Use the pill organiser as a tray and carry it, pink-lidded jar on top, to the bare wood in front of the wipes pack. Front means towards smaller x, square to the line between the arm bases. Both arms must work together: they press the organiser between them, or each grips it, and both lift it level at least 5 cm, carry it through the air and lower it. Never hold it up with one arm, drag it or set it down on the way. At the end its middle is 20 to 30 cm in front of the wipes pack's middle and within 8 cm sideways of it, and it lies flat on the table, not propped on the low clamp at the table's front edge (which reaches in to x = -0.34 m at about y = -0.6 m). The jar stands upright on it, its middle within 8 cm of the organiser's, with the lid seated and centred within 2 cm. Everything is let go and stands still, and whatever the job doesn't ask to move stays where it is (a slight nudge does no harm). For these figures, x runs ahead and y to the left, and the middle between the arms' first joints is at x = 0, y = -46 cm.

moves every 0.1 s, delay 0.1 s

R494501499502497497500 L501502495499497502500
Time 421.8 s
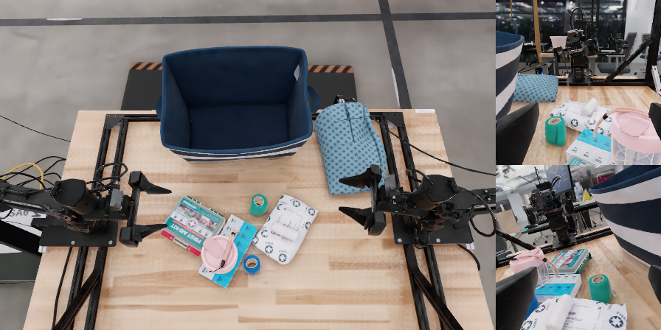C564 R555708327401502516516525596080 L451706317600497497497500400080

R488503499505494493500 L502502489497494504500
R486503498507491492500 L503503488496492505500
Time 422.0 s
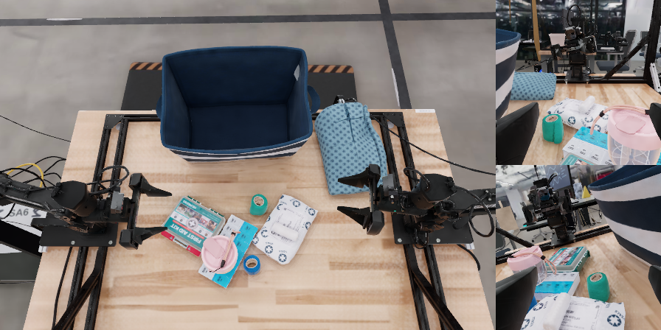C564 R554708328401505514515523596080 L451706315600499498498500400080

R491502499504494495500 L502501494498495503500
R491503499504495495500 L502502493498496504500
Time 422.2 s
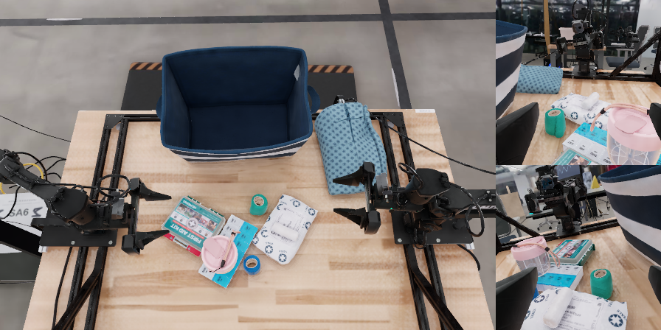C564 R551709327401510507508517598080 L452707313600502505506496400080

R488504500505494493500 L502504489497494505500
R486503499506492492500 L502504487496492505500
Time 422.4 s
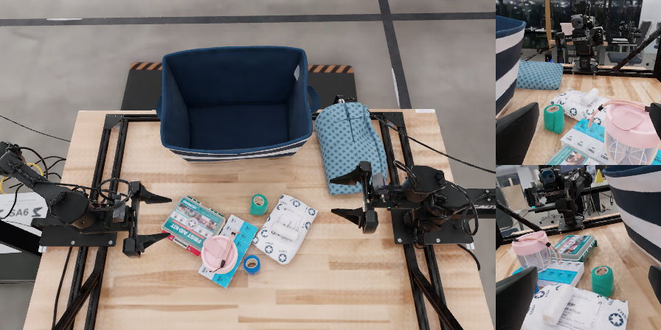C564 R549710327401515504506514599080 L452708311599506508508496400080

R491502499504495494500 L502502493497495503500
R491503499504495494500 L502502493498496503500
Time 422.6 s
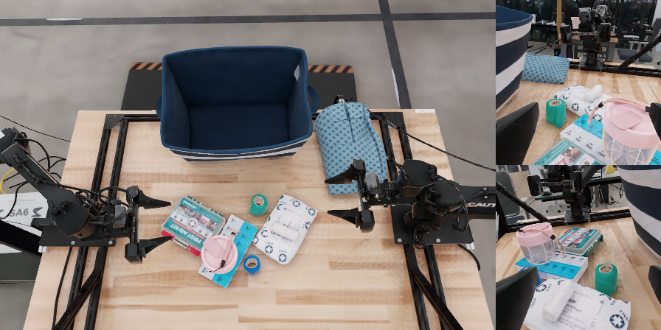C564 R547710327402520499502511599080 L453708309599509513514494401080

R488505499505493493500 L503504490498494505500
R486504499506491492500 L503505487497493506500
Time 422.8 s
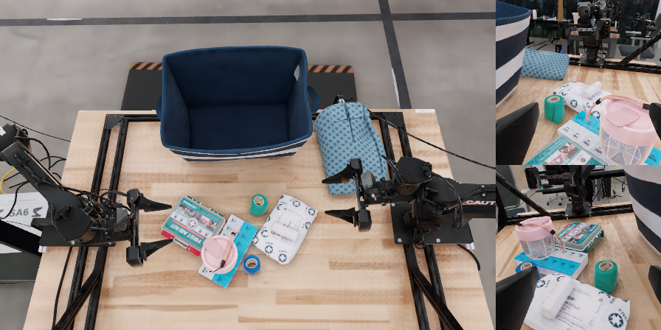C564 R546710327403523498500509600080 L453709308598511514515494401080

R492502500504495495500 L502503493497495503500
R492503500504495495500 L501503493498495503500
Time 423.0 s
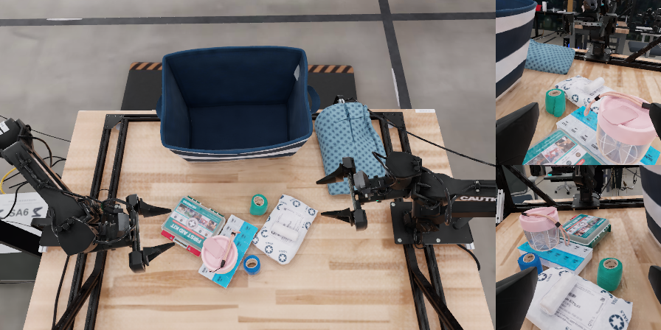C564 R543712326405529492493505600080 L453711305597516520521492403080

R488504499505494493500 L502504490498494505500
R486504499507492492500 L503504488496493505500
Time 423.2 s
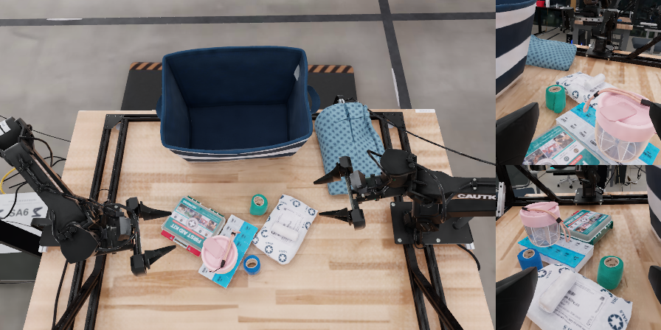C564 R541713326407534489489503599080 L454711304595519523525492403080

R492504499504495494500 L502503493497495503500
R492503500504495495478 L502503492498496503478
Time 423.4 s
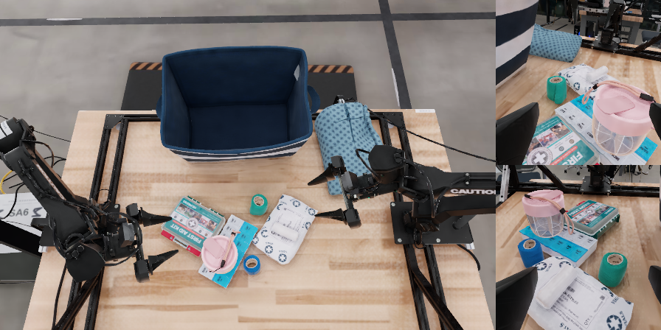C564 R539713326409539486485499599080 L454712302594522526529491405080

R489504499505493493478 L503505489498494505478
R486504498506491492487 L503506488496493505486
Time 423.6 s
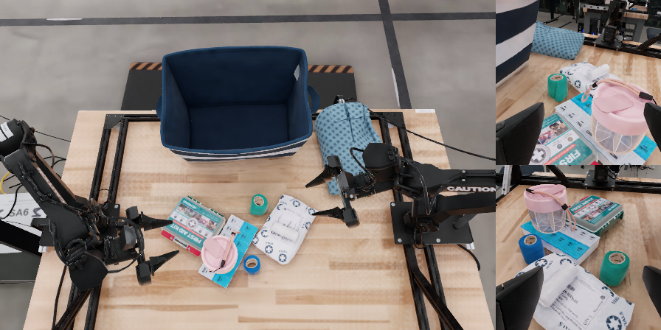C564 R537714326411543483480498598060 L455713300592526530533492406061

R491503500504495495500 L502503493497495503500
R492503500504496494500 L502504492498496503500
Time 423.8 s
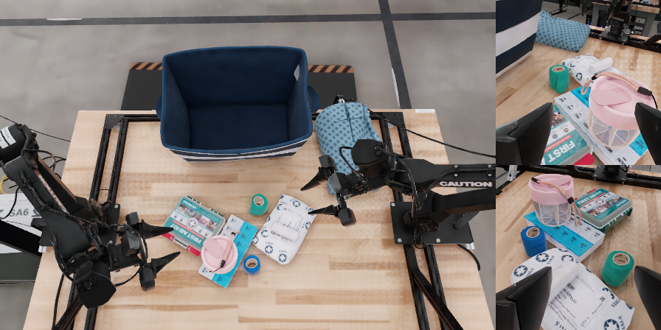C564 R535715325414547480475495597059 L455714298590529533537490408059

R489505500505494492500 L502505490498494505500
R486505499506491492500 L503506488496493505500
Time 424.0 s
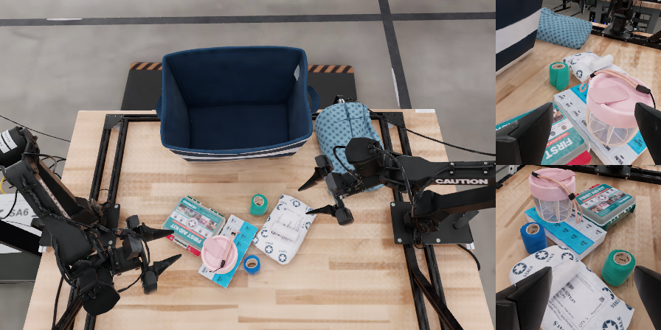C564 R533716325418553479472494596059 L456715296588532536541491409059

R492503499504494495500 L502504493497495503500
R492503499504495495500 L502504491498496503500
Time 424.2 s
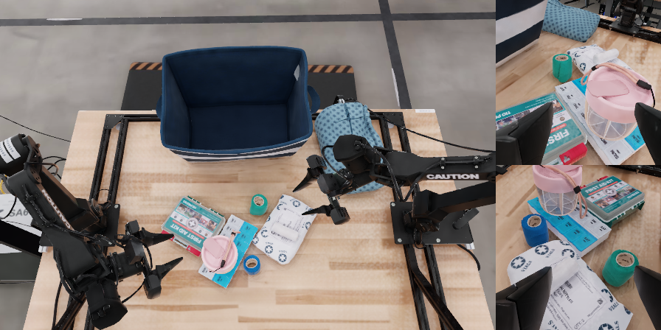C564 R531716325421556476467493594059 L456716295585535539544490411059

R489505500505494493500 L502506490498494505500
R487506500506492491500 L503507488496492505500
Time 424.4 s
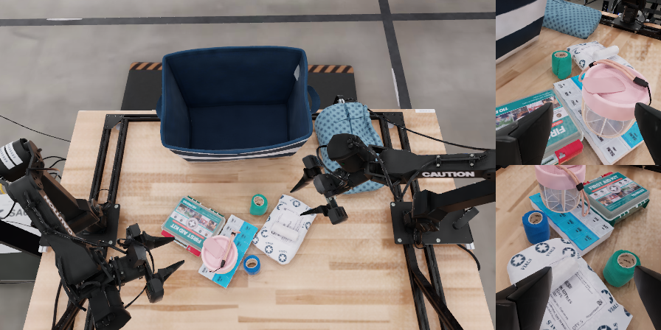C564 R529717325425561475462491592059 L456717293582538542548491413059

R492504500504495495500 L502504493498495504500
R492504500504495495500 L502504492497496503500
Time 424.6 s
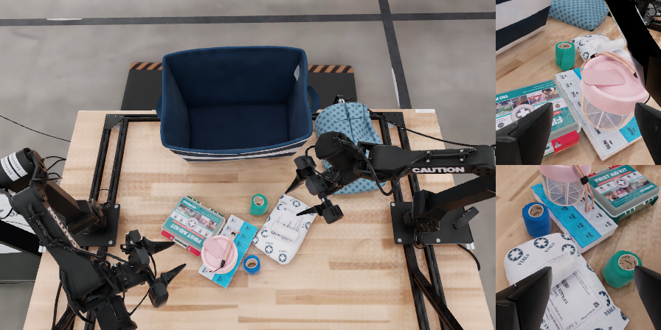C564 R527718325429565473457490590059 L457718291579541545553489416059

R489505499505493493500 L502506490497495505500
R487505499507492491500 L503508488497493506500
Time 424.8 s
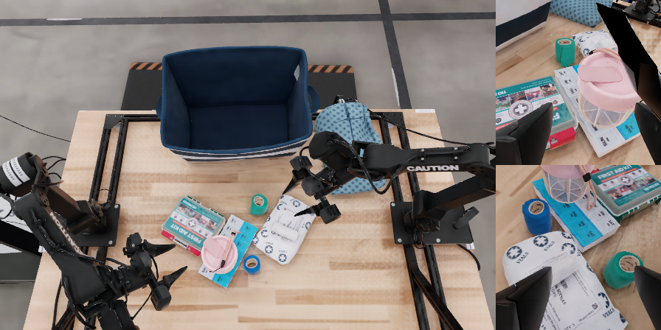C564 R525719325433569472453490588059 L457719289576545546556490418059

R492504500504495494500 L502505493498495503500
R493504500504495495500 L503505493498495503500
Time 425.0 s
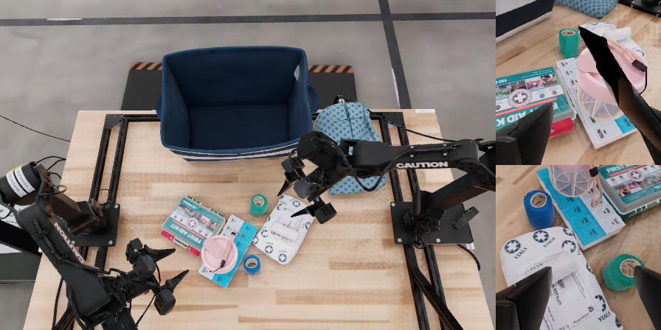C564 R523720325438573472448489585059 L457721287573548549560491420059

R490506500505493493500 L503506490497494504500
R487506500507492492500 L503508488496493505500
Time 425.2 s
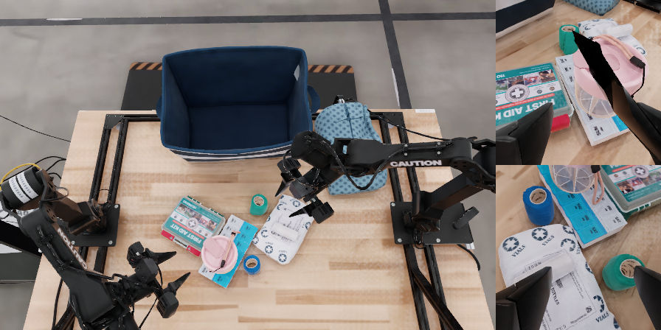C564 R521720325441576471445489583059 L458721286571549551562491422059

R492504500504495495500 L501506493497496504500
R493504500504495494500 L502506493498496504500
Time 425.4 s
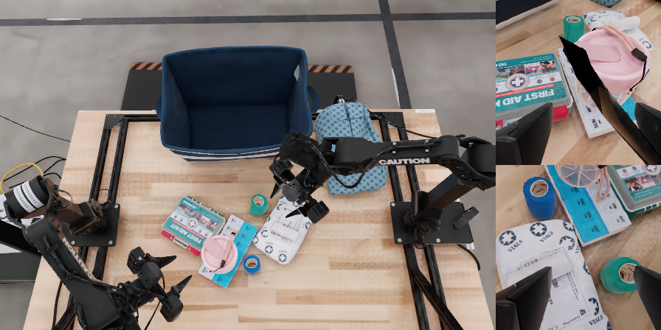C564 R519721325447580472439488579059 L458723284566554553566491426059

R490506500505494492500 L503507491497494504500
R488506500506492491500 L503508488496492505500
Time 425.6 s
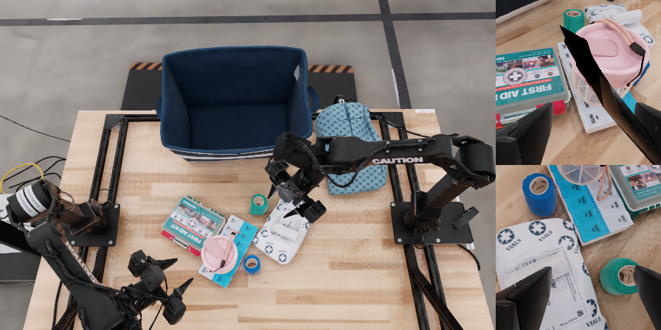C564 R517722325453584472436489576059 L459725282562556554569493428059

R493504500504495495500 L502505493498495503500
R493504500504495495500 L502505493498496504500
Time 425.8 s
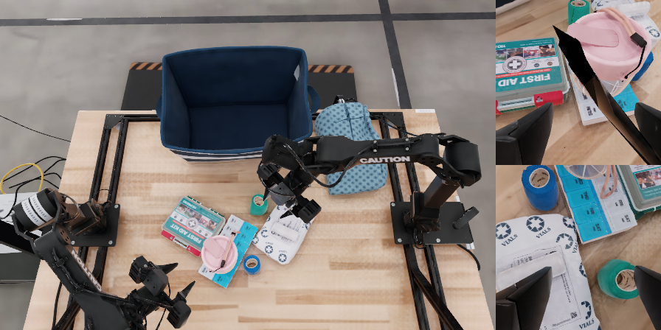C564 R515723324457586472432490573059 L459726281559558556572493431059

R489505500505493493500 L502508492498494505500
R487506500506491492500 L504509488496493505500
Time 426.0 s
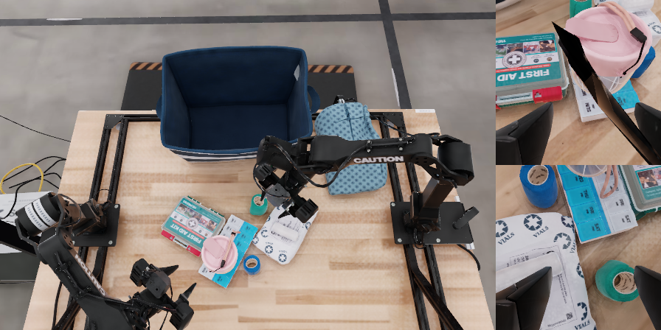C564 R513724324463589473428491569059 L460727279554562557575495434059

R493505500504495495500 L502506493498495503500
R493505500504495494500 L502506494498495504500
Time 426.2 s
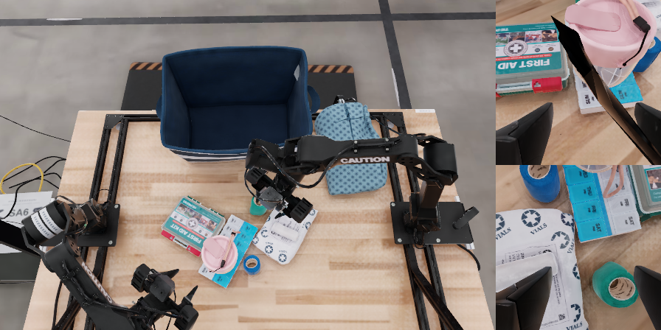C564 R511725324468591474424492565059 L461729277550564558578495438059

R490506500505494493500 L503507492497494504500
R489506500506492492500 L503509491496493505500
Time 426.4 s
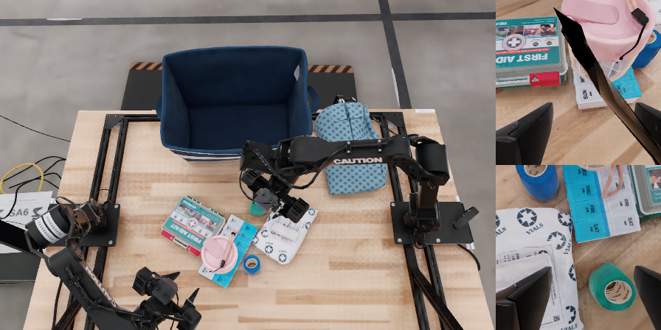C564 R509726324474594476421494562059 L461730276546566559581497441059

R493504500504495495500 L502506493498496503500
R494504501503497496500 L501506494499498502500
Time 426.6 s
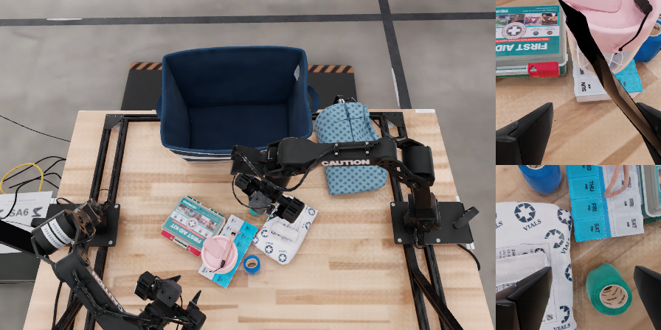C564 R508727324479595478419495558059 L462732275542569560583498444059

R492505501502498497500 L502506494499498502500
R491505501502498498500 L503507493499498502500
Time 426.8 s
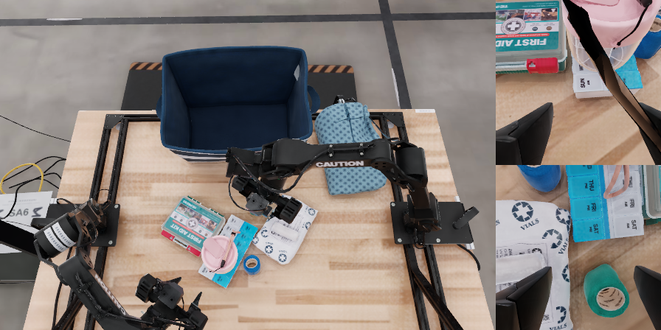C564 R506728324480596479418496557059 L462733274541569560583499445059

R493504499501498498500 L502506494499498501500
R494504500501498498500 L502506495
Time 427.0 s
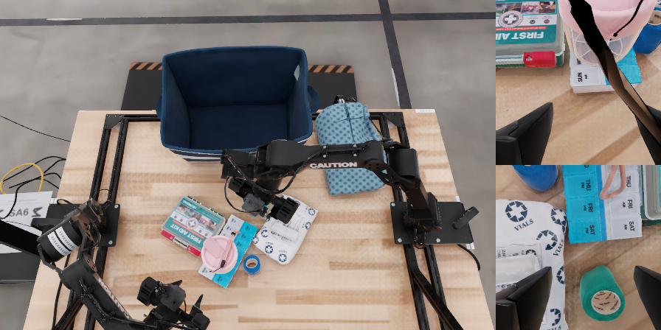C564 R505729324482596479417497556059 L462734272539570560584500446059

R494504500501498498500 L502505495499498501500
R494504500502498499500 L502504495
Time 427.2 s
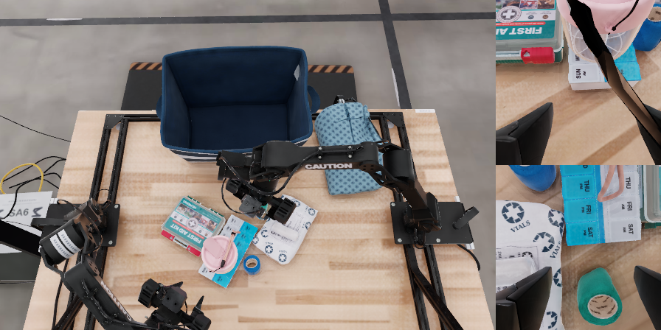C564 R503730324484597480416498555059 L463735271538570560585500447059

R495503500 L501504496
R496503501501499498500 L501504496499499501500
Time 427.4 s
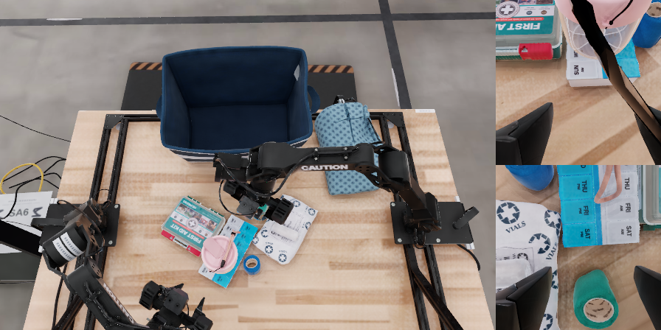C564 R502730324485597481416497553059 L463736271537571560585501448059

R496502501 L501504496
R496502500501499499500 L502503496
